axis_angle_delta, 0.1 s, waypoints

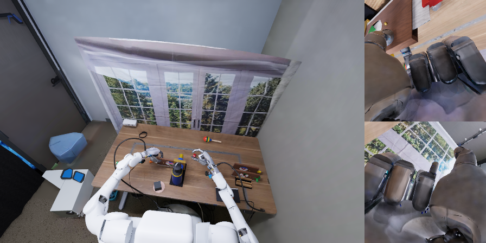R 530 -111 278, 16 98 -14, -99 16 2, 34, tips -47 -146 227, -42 -189 227, -17 -148 123, 4 -150 118, 19 -160 112. L 558 137 128, -5 -35 -94, 99 -15 0, 9, tips -63 151 220, -64 169 221, -34 144 124, -13 145 122, 3 152 113. Camera -98 -29 1280, 69 1 -72, 5 -100 4

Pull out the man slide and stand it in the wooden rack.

right position: 0.3 0.4 6.6; rotation: 0.99 -0.12 -0.04 16.1; gripper: 3.6; thumb: 0.0 0.0 0.0; index: 0.0 0.0 0.0; little: 0.0 0.0 0.0
left position: 1.2 5.4 0.2; rotation: 0.28 -0.13 0.95 0.5; gripper: 0.0; thumb: 0.0 0.0 0.0; index: 0.0 0.0 0.0
